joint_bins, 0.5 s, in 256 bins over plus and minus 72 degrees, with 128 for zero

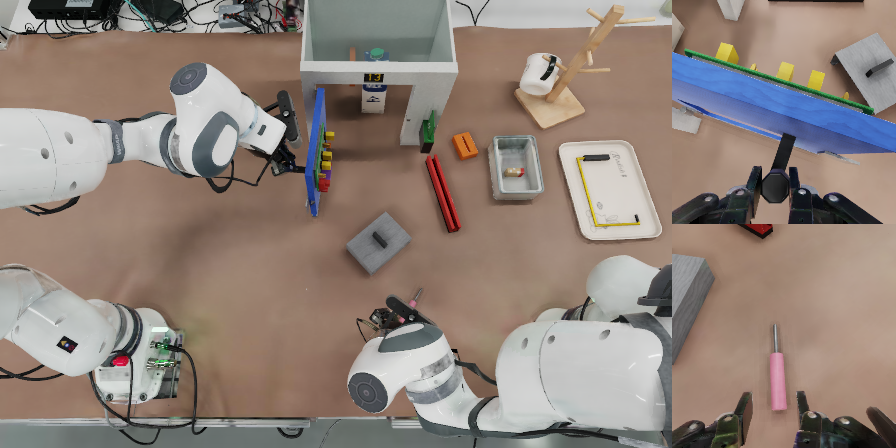R joints -46 -19 143 -138 -17 129 147, 34 -134 58, 43 -31 -85, -58 -82 0, 38. L joints -31 -5 -13 -141 -28 153 55, 380 139 211, 9 -36 -93, -97 -24 0, 23. Camera -89 21 1043, 35 1 -94, 0 -100 -1

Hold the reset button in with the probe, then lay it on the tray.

126 122 129 124 127 138 127 115 128 128 128 128 128 128 128 0
